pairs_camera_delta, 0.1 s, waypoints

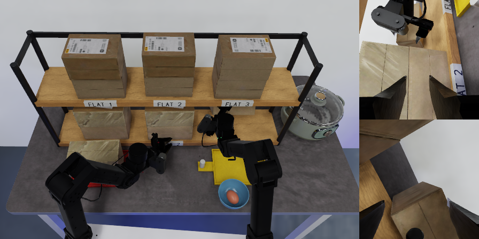R 146 -43 1248, -17 -62 77, 44 -74 -50, 87. L -41 90 1129, 65 -44 62, -1 81 58, 30. Camera 1084, 2 -61 -79

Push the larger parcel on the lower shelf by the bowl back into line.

R: position x=-1 y=-32 z=+22 grip=+1 | L: rotation rx=-0.1 ry=-0.4 rz=-0.2 grip=+1
